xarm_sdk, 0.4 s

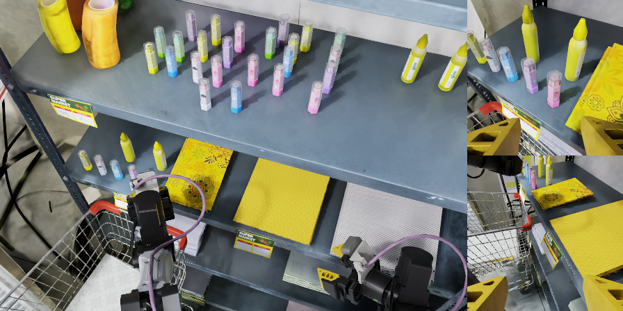R 191 -82 191, 41 84 -35, 90 -44 0, 55. L 300 373 121, 79 44 -42, 48 -88 0, 45. Camera -223 32 1124, 56 13 -82, 23 -97 0
right.set_servo_cartesian([191.0, -82.2, 191.0, -179.7, -69.7, 63.5])
right.set_gripper_position(500)
left.set_servo_cartesian([300.1, 373.4, 121.5, -179.8, -65.3, 28.7])
left.set_gripper_position(401)

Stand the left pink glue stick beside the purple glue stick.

right.set_servo_cartesian([190.9, -82.1, 191.1, -179.6, -69.8, 63.5])
right.set_gripper_position(504)
left.set_servo_cartesian([299.8, 373.8, 123.9, -180.3, -65.6, 29.8])
left.set_gripper_position(408)
